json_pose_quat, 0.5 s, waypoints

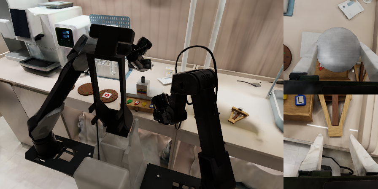R 331 -112 38, 72 12 -68, 13 -99 -3, 45. L 482 59 210, 72 -2 -69, 10 -99 13, 76. Camera -317 -201 652, 76 26 -59, 32 -95 0
{"right": {"position": [0.331, -0.112, 0.038], "rotation": [0.040, -0.916, -0.056, -0.396], "gripper": 0.045}, "left": {"position": [0.482, 0.059, 0.210], "rotation": [0.042, 0.916, 0.071, 0.392], "gripper": 0.076}}

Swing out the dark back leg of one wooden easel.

{"right": {"position": [0.326, -0.112, 0.031], "rotation": [0.034, -0.913, -0.061, -0.403], "gripper": 0.046}, "left": {"position": [0.491, 0.061, 0.184], "rotation": [-0.007, 0.924, 0.024, 0.382], "gripper": 0.064}}
